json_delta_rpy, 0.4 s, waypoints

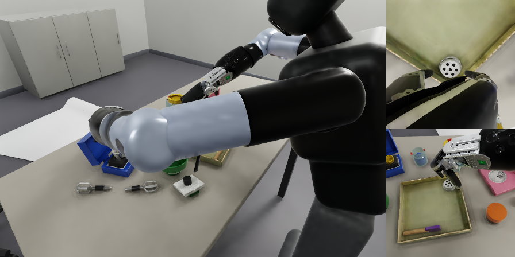R 395 -9 39, 0 0 -100, 66 75 0, 55, tips 1 8 146, -9 79 135, -10 40 76, -28 43 76, -45 48 72. L 455 297 62, 0 -1 -100, 92 -38 1, 33, tips -21 16 141, -11 64 127, 0 49 79, 16 48 69, 34 54 70. Camera -32 591 496, 49 -67 -56, -81 -59 0

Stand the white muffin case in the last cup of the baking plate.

{"right": {"position": {"x": 0.2, "y": 0.1, "z": 0.0}, "grip": 0.63, "thumb": {"thumb_x": 0.0, "thumb_y": 0.3, "thumb_z": 0.0}, "index": {"index_x": 0.0, "index_y": -0.1, "index_z": 0.0}, "ring": {"ring_x": 0.0, "ring_y": 0.0, "ring_z": -0.1}}, "left": {"position": {"x": 1.5, "y": 0.3, "z": -4.0}, "rotation": {"roll": 0.5, "pitch": 0.5, "yaw": 0.0}, "grip": 0.00, "thumb": {"thumb_x": 0.0, "thumb_y": -0.2, "thumb_z": 0.0}}}
